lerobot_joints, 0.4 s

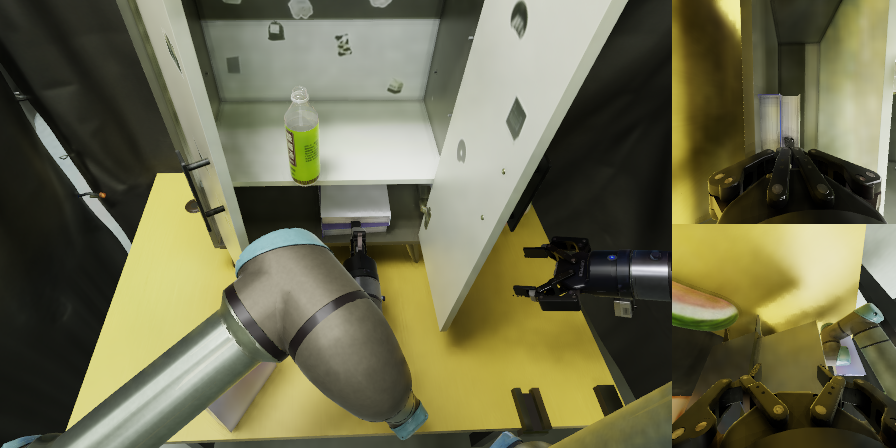R joints 39 -84 129 -108 -40 -124, 469 -344 301, 40 72 -57, -87 49 0, 88. L joints 34 -17 91 -246 -35 84, 674 -59 182, 100 0 -7, 7 0 100, 1. Camera 85 9 932, 62 -2 -78, -3 -100 1
{"right_j1.pos": 38.6, "right_j2.pos": -84.2, "right_j3.pos": 129.0, "right_j4.pos": -107.5, "right_j5.pos": -40.3, "right_j6.pos": -124.1, "right_grip.pos": 100, "left_j1.pos": 34.4, "left_j2.pos": -17.4, "left_j3.pos": 91.1, "left_j4.pos": -246.1, "left_j5.pos": -34.6, "left_j6.pos": 84.3, "left_grip.pos": 1}

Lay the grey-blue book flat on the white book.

{"right_j1.pos": 38.6, "right_j2.pos": -84.2, "right_j3.pos": 129.0, "right_j4.pos": -107.5, "right_j5.pos": -40.3, "right_j6.pos": -124.1, "right_grip.pos": 100, "left_j1.pos": 29.5, "left_j2.pos": -28.0, "left_j3.pos": 110.0, "left_j4.pos": -239.5, "left_j5.pos": -34.1, "left_j6.pos": 69.6, "left_grip.pos": 46}
